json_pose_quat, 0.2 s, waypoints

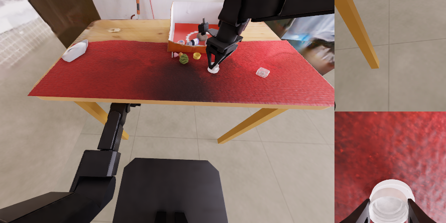R 586 -143 27, 0 0 -100, 65 -76 0, 32. L 618 257 -210, 87 6 -50, -2 -99 -15, 99. Base. Camera 219 23 286, 50 2 -86, 4 -100 0
{"right": {"position": [0.586, -0.143, 0.027], "rotation": [0.002, -0.938, -0.346, -0.001], "gripper": 0.032}, "left": {"position": [0.618, 0.257, -0.210], "rotation": [0.060, -0.864, 0.044, -0.498], "gripper": 0.099}, "base": [0.000, 0.000, 0.000]}

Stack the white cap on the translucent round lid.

{"right": {"position": [0.587, -0.145, 0.026], "rotation": [0.000, -0.938, -0.346, -0.001], "gripper": 0.058}}
